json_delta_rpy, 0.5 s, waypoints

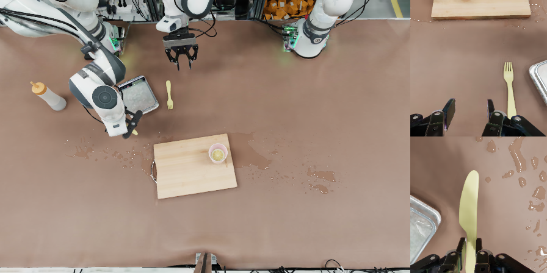R 449 -370 88, -17 -25 -95, 90 -42 -5, 15. L 211 -85 149, 45 6 -89, 13 -99 0, 44. Camera 861 26 1043, -34 -2 -94, 0 100 -2

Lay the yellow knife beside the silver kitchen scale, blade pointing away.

{"right": {"position": {"x": -55.5, "y": -67.6, "z": -1.5}, "rotation": {"roll": -1.4, "pitch": -2.4, "yaw": -27.9}, "grip": 0.00}, "left": {"position": {"x": 0.0, "y": -0.3, "z": -0.1}, "rotation": {"roll": -0.1, "pitch": 0.0, "yaw": 0.0}}}
